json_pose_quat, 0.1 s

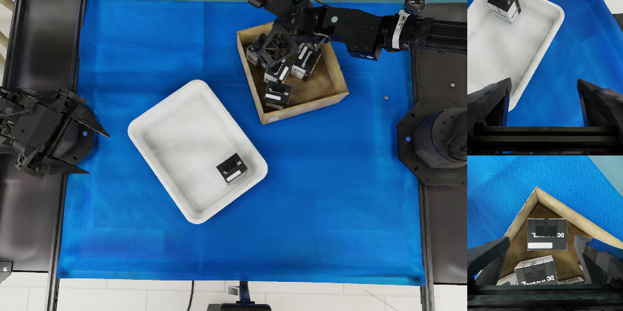R 206 -40 126, 34 42 -84, 78 -62 0, 69. L -81 283 225, -28 -64 -72, -91 40 0, 70. Camera -199 18 877, 18 1 -98, 3 -100 -1
{"right": {"position": [0.206, -0.040, 0.126], "rotation": [0.122, -0.864, -0.417, -0.253], "gripper": 0.069}, "left": {"position": [-0.081, 0.283, 0.225], "rotation": [0.314, 0.506, -0.777, 0.205], "gripper": 0.070}}

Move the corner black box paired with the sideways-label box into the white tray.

{"right": {"position": [0.208, -0.040, 0.114], "rotation": [0.115, -0.867, -0.418, -0.247], "gripper": 0.070}, "left": {"position": [-0.081, 0.283, 0.224], "rotation": [0.313, 0.506, -0.777, 0.205]}}
